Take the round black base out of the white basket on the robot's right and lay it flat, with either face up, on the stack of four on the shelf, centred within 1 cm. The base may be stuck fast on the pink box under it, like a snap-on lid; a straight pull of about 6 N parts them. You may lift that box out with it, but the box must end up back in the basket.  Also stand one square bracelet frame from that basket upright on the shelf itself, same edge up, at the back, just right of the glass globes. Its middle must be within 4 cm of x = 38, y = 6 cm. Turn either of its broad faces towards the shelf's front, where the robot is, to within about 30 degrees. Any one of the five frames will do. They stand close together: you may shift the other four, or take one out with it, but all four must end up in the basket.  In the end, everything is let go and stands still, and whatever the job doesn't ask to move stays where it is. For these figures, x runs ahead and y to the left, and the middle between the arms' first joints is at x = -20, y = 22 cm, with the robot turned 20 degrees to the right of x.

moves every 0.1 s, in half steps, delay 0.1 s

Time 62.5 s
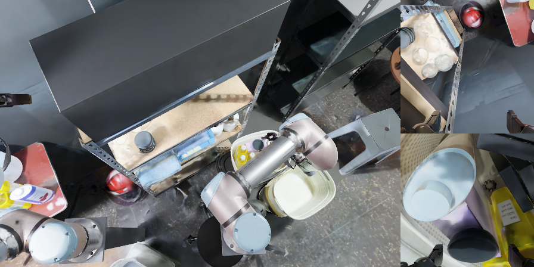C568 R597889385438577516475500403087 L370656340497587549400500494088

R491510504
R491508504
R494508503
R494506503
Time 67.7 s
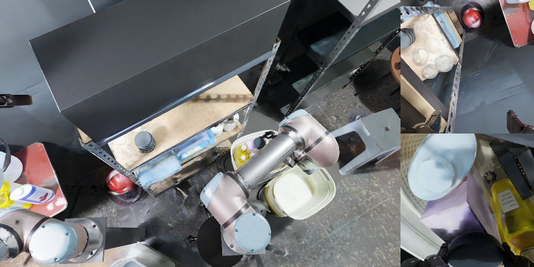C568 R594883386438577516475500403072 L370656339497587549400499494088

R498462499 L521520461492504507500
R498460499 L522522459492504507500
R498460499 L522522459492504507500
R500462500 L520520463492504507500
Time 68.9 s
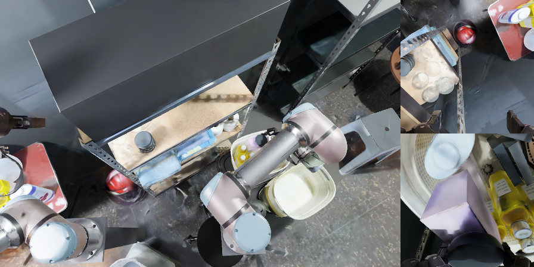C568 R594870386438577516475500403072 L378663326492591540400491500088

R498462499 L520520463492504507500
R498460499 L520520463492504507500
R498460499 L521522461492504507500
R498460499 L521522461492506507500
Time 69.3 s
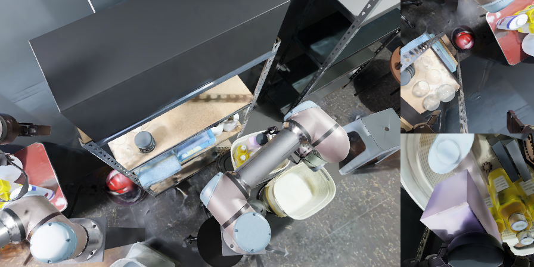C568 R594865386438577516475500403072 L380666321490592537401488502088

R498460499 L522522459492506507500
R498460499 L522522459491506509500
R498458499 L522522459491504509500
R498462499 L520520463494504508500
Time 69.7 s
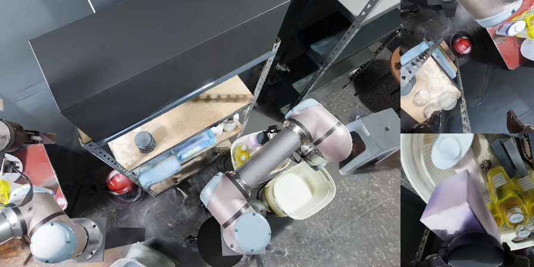C568 R594860386438577516475500403072 L383668316488593534401485505088

R496462498 L520520463494504508500
R495462497 L520520463494504508500
R496460495 L520520463492504507500
R496460495499498502490 L521522461492504507500
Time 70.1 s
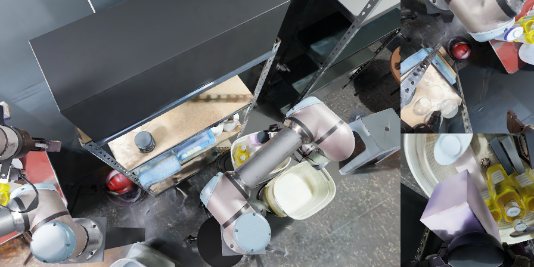C568 R593856386438577516475500403072 L386671312485594531402482507088

R496460495 L521522461492504507500
R496460495 L522522459492504507500
R494460494 L522522459492504507500
R493462496 L520520463492504507500
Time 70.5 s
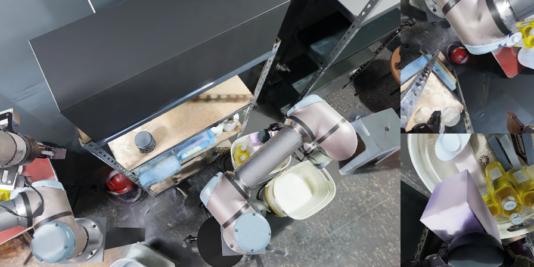C568 R593851385438577516476500403072 L388673307483595528402480509088

R492462494 L520520463492504507500
R490464493500498500490 L521520461492504507500
R489462492 L521520461492506507500
R489462492 L522522459492506507500
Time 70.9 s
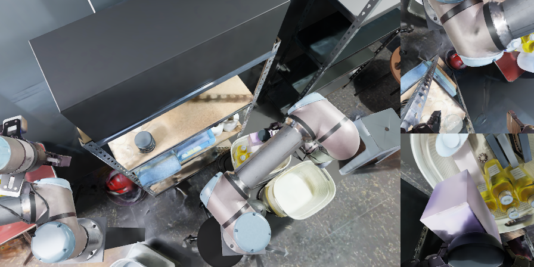C568 R592846385438577515476500403072 L391676302481595525403477512088

R487462491500496500490 L522522459492506507500
R487462491 L522522459492504507500
R487462491 L520522458491504509500
R487466491 L518520462492504507500
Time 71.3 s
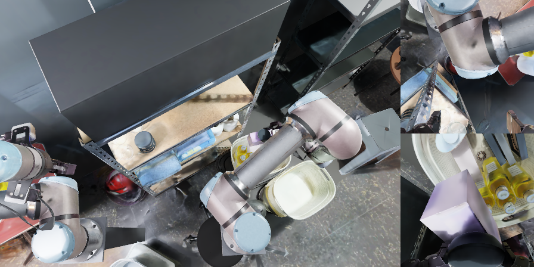C568 R591842384437577515477500403072 L393678298479595522404475515088

R485466490500496500490 L520520463492506507500
R484468487 L521522466494506508500
R482468486500494500490 L525522466494508506500
R481468485 L525524466494508506500
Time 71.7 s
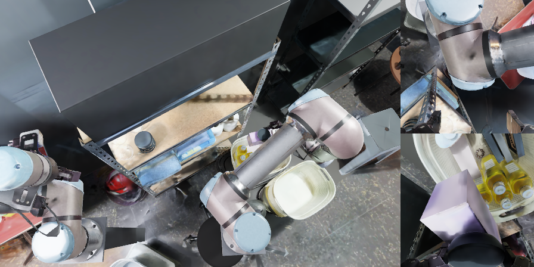C568 R590838383437577514478500402072 L396680294476595519405473517088

R479468484 L525524466496510507500
R479468484500496500490 L525524466496510507500
R477468483500496500490 L525524466496510507500
R479470484 L524522467496510507500
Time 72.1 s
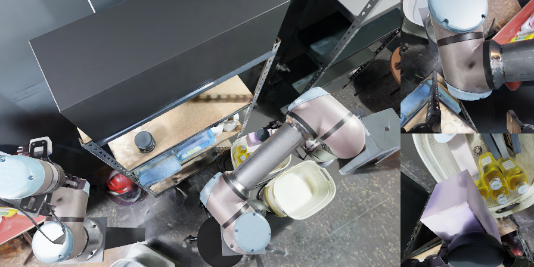C568 R588834381437577513480500402072 L399683289474595519407471522088

R478468482500494500490 L527524471497512505500
R476468481500494500490 L528524477500514504500
R473466479500492500490 L531526480502516505500
R471466478499492502490 L533526481504518505500
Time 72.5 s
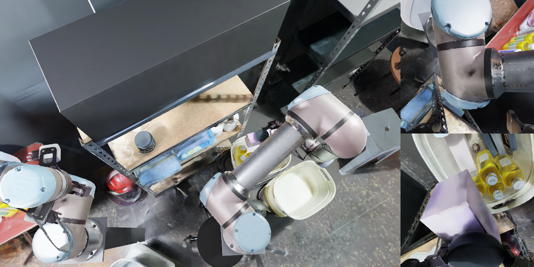C568 R585830379437577512482500402072 L403686286473594519409468527088

R471466478499492502490 L533526481504518505500
R470466475499492502490 L533528481504520505500
R475472480 L526522485503516504500
R475472480 L526522489505516503500
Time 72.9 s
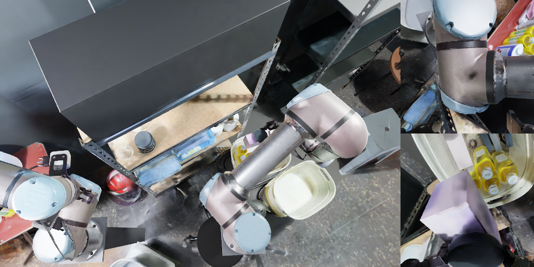C568 R582826376436576509485500401072 L407689284473593523412466533088

R475470480500494500490 L524520493506516501500
R473468479 L525520495506518501500
R471466478500494500490 L526520498509518500500
R469466477500494500490 L528520499508520502500
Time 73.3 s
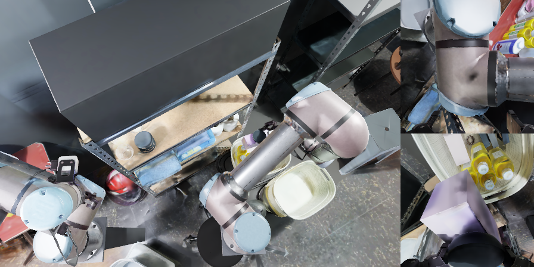C568 R579823374436576508487500401072 L409691283474593526414465538088

R470466475500492500490 L528520499509520500500
R475472480500494500490 L523516499506516501500
R475472480500494500490 L522516501507516499500
R475472480500494500490 L524516501507516499500
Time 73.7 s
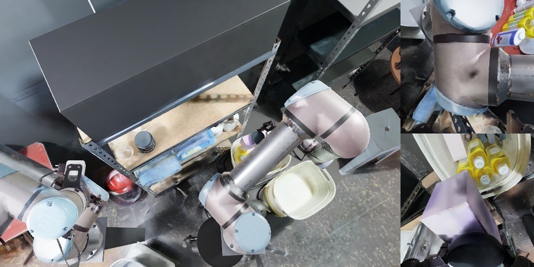C568 R576819371436576507490500401072 L412694283475592531418463543088

R473470479500494500490 L526518502509516500500
R471468478498494499490 L529520502509518500500
R470466475498492499490 L530520503509518500500
R470466475500492500490 L530522503510518498500
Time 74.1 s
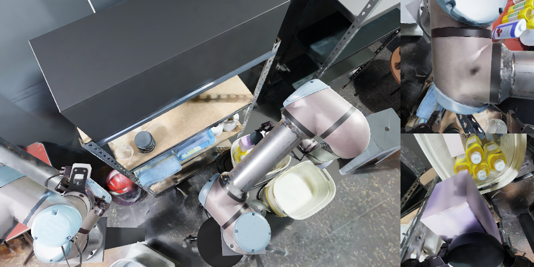C568 R573815369436577505492500400072 L415696283478591536421462547088

R475470480500494500490 L526518502507516499500
R475472480500494500490 L529520504508516498500
R475472480 L531522505508516498500
R473470479500494500490 L535524507508516498500
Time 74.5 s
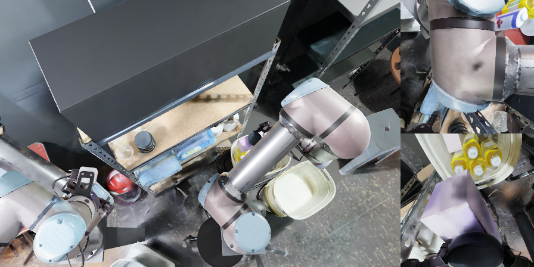C568 R570811366436577504495500400072 L419698283481589541424460551088

R471468478500494500490 L538526509509516496500
R471468478499492502490 L541526508509516496500
R472468476499492502490 L541528508509518496500
R473470479499494502490 L539526507506516497500
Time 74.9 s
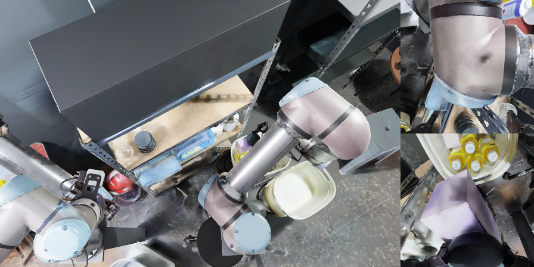C568 R567808364436577502497500400072 L423701284485588545427460555088

R475472480500494500490 L538526509507514495500
R475472480 L538526509506512494500
R475472480500494500490 L539526512506510494500
R475472480 L541526513506510494500
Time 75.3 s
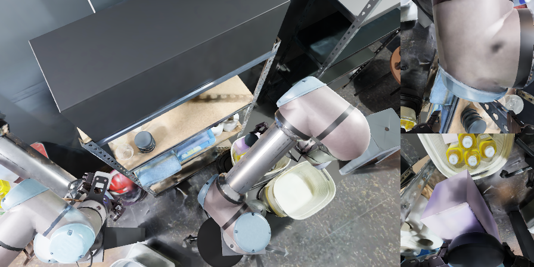C568 R564804361436577500500500400072 L428704285490587548430460558088

R475472480500494500490 L541528513506510494500
R475472480500494500490 L541528513506510494500
R475472480500494500490 L540528514504508493500
R476474481 L538526513504508493500
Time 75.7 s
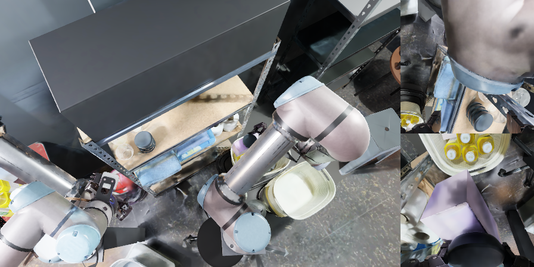C568 R561801359436577499502500400072 L433707286494586550431460560088

R476474481500494500490 L538526513504506493500
R476474481 L538526513504506493500
R476474481500494500490 L539526516502504492500
R476472481499494502490 L539526516503504490500
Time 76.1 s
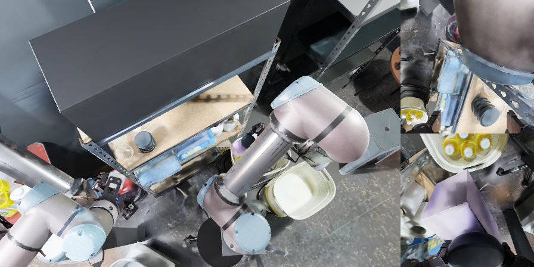C568 R559798357436577498504500400072 L437710288498586551431461562088

R476472481499494502490 L541526517503504490500
R475472480497494501490 L541526517503504490500
R475472480498494499490 L541526517503502490500
R476474481 L537524515502502492500
